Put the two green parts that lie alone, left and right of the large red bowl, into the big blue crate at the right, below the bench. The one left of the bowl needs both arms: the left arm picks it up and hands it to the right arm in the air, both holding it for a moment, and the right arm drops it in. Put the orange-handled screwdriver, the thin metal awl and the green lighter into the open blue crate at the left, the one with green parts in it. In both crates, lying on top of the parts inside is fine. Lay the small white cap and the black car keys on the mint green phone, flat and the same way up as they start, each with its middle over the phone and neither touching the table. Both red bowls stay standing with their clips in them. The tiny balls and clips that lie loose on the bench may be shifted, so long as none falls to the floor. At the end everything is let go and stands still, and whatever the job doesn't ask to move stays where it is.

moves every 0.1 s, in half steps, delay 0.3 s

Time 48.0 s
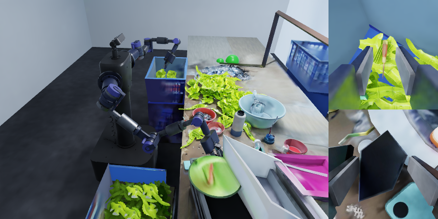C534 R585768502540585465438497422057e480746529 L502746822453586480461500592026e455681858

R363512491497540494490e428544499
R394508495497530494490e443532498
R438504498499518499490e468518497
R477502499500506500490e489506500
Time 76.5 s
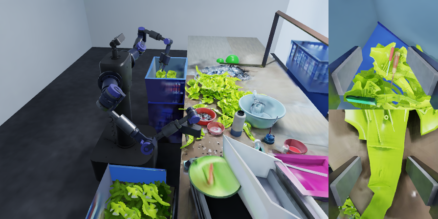C534 R550781561508598515588500453053e476749522 L492746808469594484453500588053e440653857

R500502500501500499460
R500500500501500499460
R499500499500500500464
R500502500500500500464
R500500500500500500464
R500490500
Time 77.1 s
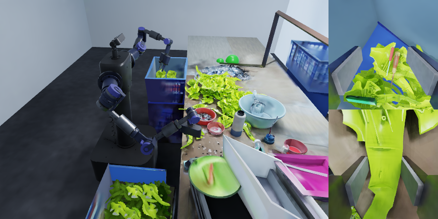C534 R551781561509598516588500452037e475749522 L492746808469594484453500588053e440653857

R500482500
R500466500
R500452500
R500438500
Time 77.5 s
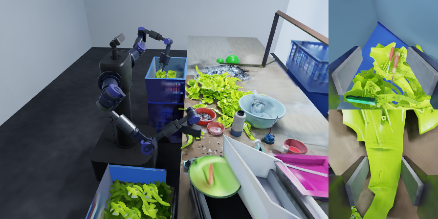C534 R551780561508598516588500453037e476749523 L492746808469594484453500588053e440653857

R500430500
R503458500
R503488500
hold
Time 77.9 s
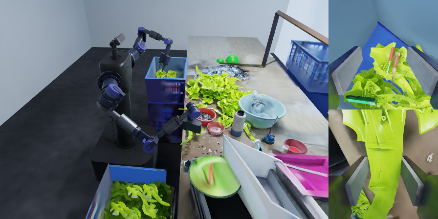C534 R550769562508598516588500453037e480745523 L492746808469594484453500588053e440653857

hold
R493506490500498500490e492504488
R475518461501494499490e468514456
R448530423502488496490e437522417
R422536392500480494490e407522385
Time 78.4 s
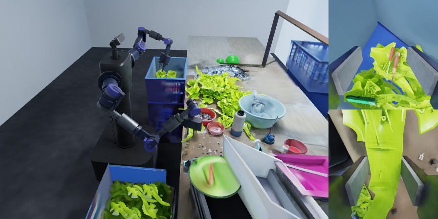C534 R550766561508598516588500453037e481744522 L492746808469594484453500588053e440653857

R397532377499472496490e383508365
R374520376494468497490e370486356
R359508386490462498490e361462356
R351496404487458501490e366438368
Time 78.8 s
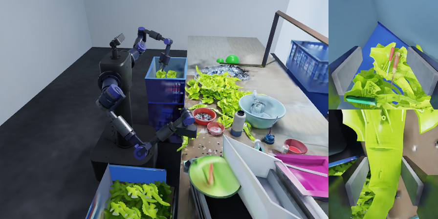C534 R537772544509598518594497465037e466746504 L492746808469594484453500588053e440653857

R358486427487458504490e385422388
R376482446488462508490e410416412
R401484464490470510490e437428438
R441490481494480505490e465456465
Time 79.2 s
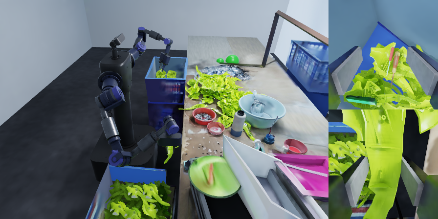C534 R508772522506599514600495495037e440738476 L492746808469594484453500588053e440653857

R479496492499492501490e485482487
R496500498
hold
hold
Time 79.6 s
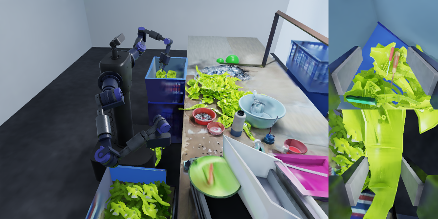C534 R490769516499600509599500515037e427726464 L492746808469594484453500588053e440653857

hold
R501504504501502501490e501502501
R505518514508504503490e496508504
R510536529518506505490e490514507
R513554540525512507490e484520509
R517568547529518508490e480526513
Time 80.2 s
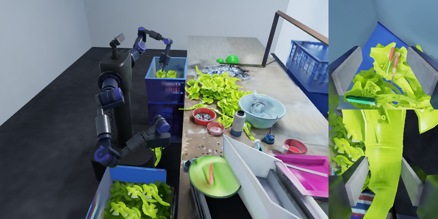C534 R491770517499599510599500515037e426726464 L492746808469594484453500588053e440653857

R519582550533524513490e477530516
R521596549536530513490e472532517
R520610542533536513490e464532520
R519626526532544514490e460534521
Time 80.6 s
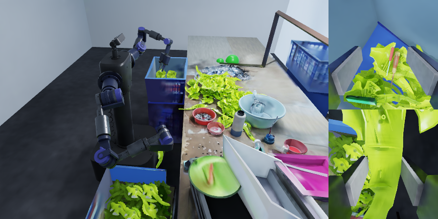C534 R495782526496595530600503504037e422731466 L492746808469594484453500588053e440653857

R510640510528548515490e454532524
R497654491519552515490e451530524
R483666472514556515490e447528525
R462674450506556516490e445526526
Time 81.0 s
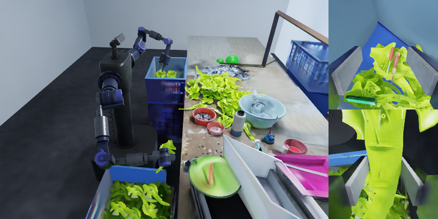C534 R500807533501584554596514476037e415737470 L492746808469594484453500588053e440653857

R440676433498554518490e447522525
R421668421491552517490e448518524
R401656411487546515490e448514524
R391638412484540515490e454512521
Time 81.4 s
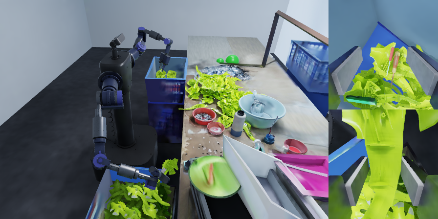C534 R495843525515580558576527442037e404743476 L492746808469594484453500588053e440653857

R394614418484532515490e463508518
R405588430487526512490e471506516
R426562446488518508490e476504512
R456534470491510505490e484502506
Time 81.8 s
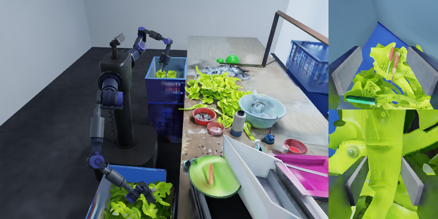C534 R475875506523588542550527417037e394746480 L492746808469594484453500588053e440653857

R482512489e494500503
R496502498
hold
hold
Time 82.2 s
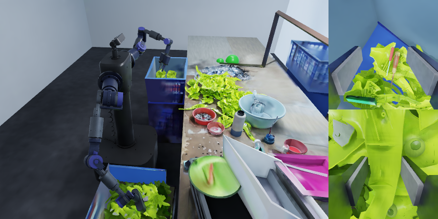C534 R462886496523592533538523410037e390747482 L492746808469594484453500588053e440653857

hold
R499496501500500500514
R500494500500500500514
R500482500500500500509
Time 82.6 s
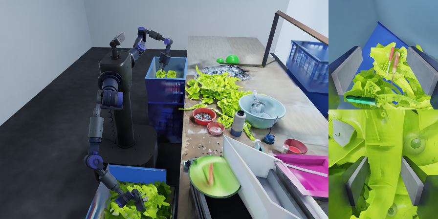C534 R462887496522592533538523410037e389747482 L492746808469594484453500588053e440653857

R500468500
R499440499
R499416499
R519420521496494501500
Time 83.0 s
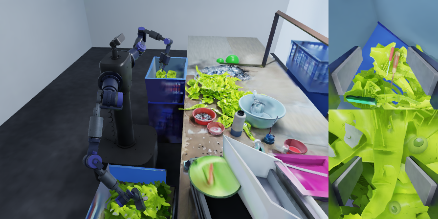C534 R461884497522592533537524410051e388744480 L492746808469594484453500588053e440653857

R541428550490492504500
R549428558487490504500
R553426557489488502500
R553426557489488502500
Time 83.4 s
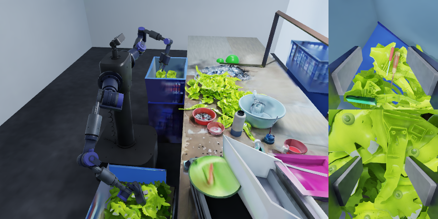C534 R464868501521593532537522410050e387733471 L492746808469594484453500588053e440653857

R552426559489488502500
R552426559489490502500
R552426559489492502500
R553422560490490504500
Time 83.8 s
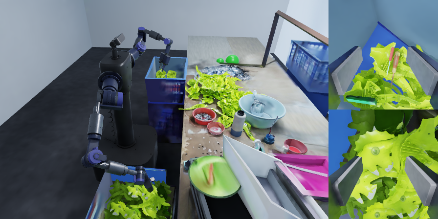C534 R474852515516596525543516411050e396728465 L492746808469594484453500588053e440653857

R553422557490490504500
R553422557489492502500
R552422559489492502500
R553422560490492504500
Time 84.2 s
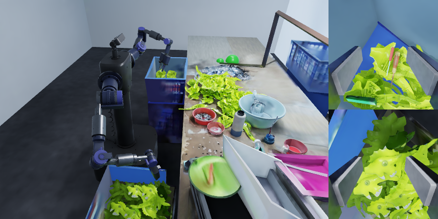C534 R484836526510598517549510413050e407733467 L492746808469594484453500588053e440653857

R552422559490492504500
R551418561491490503500
R551416561491490503500
R552416559493494501500
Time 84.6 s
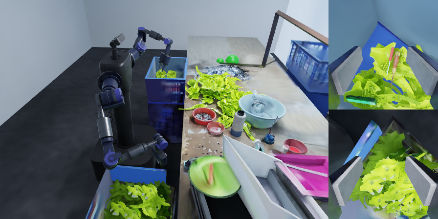C534 R495819539506599509553505416050e424742475 L492746808469594484453500588053e440653857

R549416558496496501500
R549418558500496497500
R547418557505496493500
R547414557507498490500
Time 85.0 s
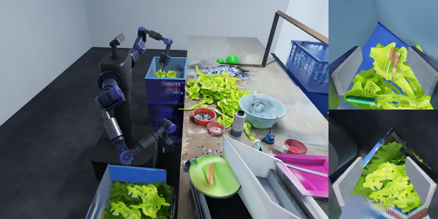C534 R505802551504600504558501418050e445748487 L492746808469594484453500588053e440653857

R546414555507498490500
R546416555509496489500
R547414557510496488500
R545414554510498488500
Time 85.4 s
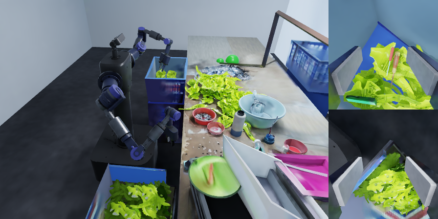C534 R514784563508599506560500420050e461748498 L492746808469594484453500588053e440653857

R545414554509498486500
R543412553509496486500
R545412551512496486500
R545410551513496485500
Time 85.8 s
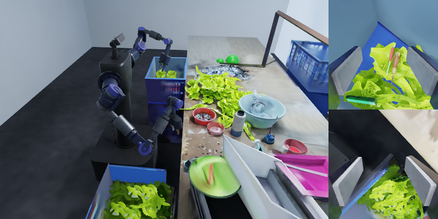C534 R524766575517598514561500421050e474743507 L492746808469594484453500588053e440653857

R542412551512496483500
R542412551513496482500e538478552
R542410551515496484500e535480555
R539410551515496484500
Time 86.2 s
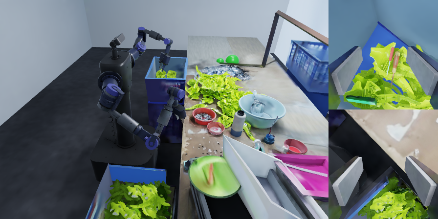C534 R533747586527594522564500423050e485737516 L492746808469594484453500588053e440653857

R541408550515494481500
R523448528509496489500
R505488506e502502514
Re498506510
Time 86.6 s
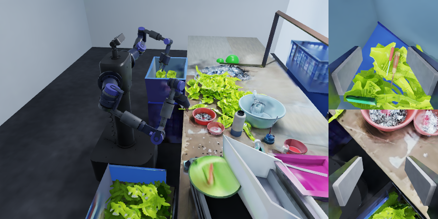C534 R542728596537587533566500425050e492732526 L492746808469594484453500588053e440653857

hold
hold
hold
L507502493e506512503
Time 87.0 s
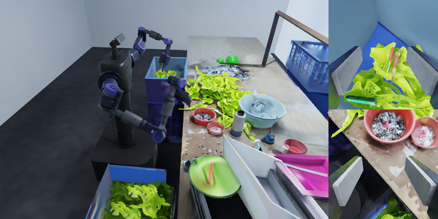C534 R544723599540584536567500426050e494730528 L492746808469594484453500588053e441654857

L528504477496504501500e532546508
L553502457490508501500e569584510
L577494436489514502500e603606500
L595480423493520501500e639606480
L601462415497522500500e656588456
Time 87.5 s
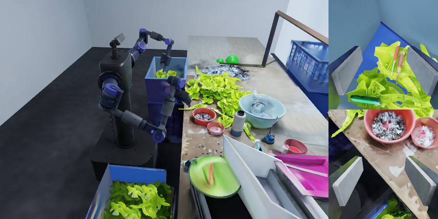C534 R544724599540584536567500426050e494730528 L496746804468593482454502589053e447660857

L599444413503524497500e659560437
L589434423507522493500e641528429
L569438439507518493500e611506435
L540458463506510495500e564496457
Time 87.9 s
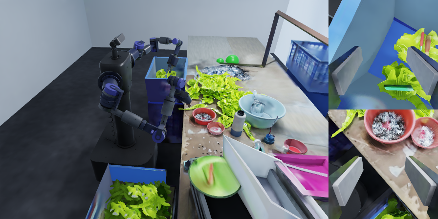C534 R544724599540584536567500426050e494730528 L516741788465592484466504594053e474679852

L515482484e526498481
L503496497
hold
hold
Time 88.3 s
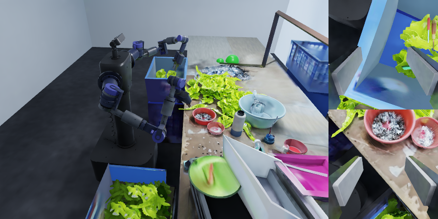C534 R544724599540584536567500426050e494730528 L528730778467594492476500597053e494682841

hold
L503504489499502501500e506500495
L511514459494502505500e525500480
L520524421493504510500e550498459
L524534385491506511500e572496436
L527544355491506514500e584492414
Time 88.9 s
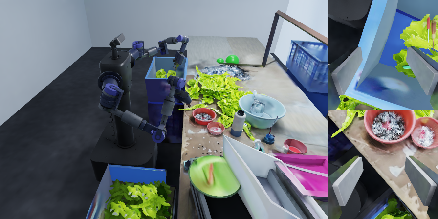C534 R544724599540584536567500426050e494730528 L529731776466594492477500597053e497682839

L526550337492504515500e593484392
L524558323497502514500e594476372
L521564317501500510500e588468353
L521568320506498503500e575460340
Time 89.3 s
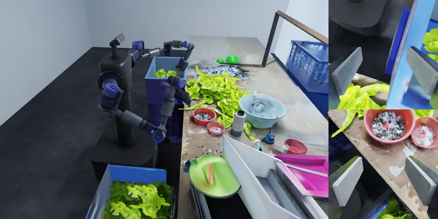C534 R544724599540584536567500426050e494730528 L534739749457589487480505598053e512680824

L526570328507496496500e559454331
L533570344510494490500e540452329
L542568363512494483500e522450332
L551560379512494475500e505452340
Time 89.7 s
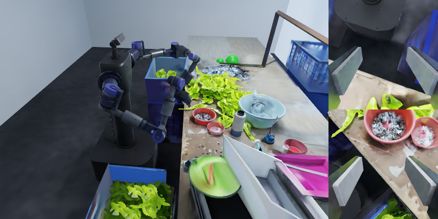C534 R544724599540584536567500426050e494730528 L539754711452587487478502598053e529673792

L556548399510494472500e491456358
L560534417508496473500e482462375
L556520434507496475500e480472399
L544512451505498479500e480480428
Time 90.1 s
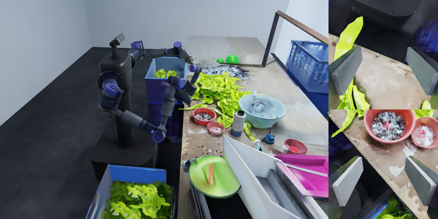C534 R544724599540584536567500426050e494730528 L549768683466594492472498596053e533663758

L526506473502500487500e489488459
L510500490e496494487
hold
hold
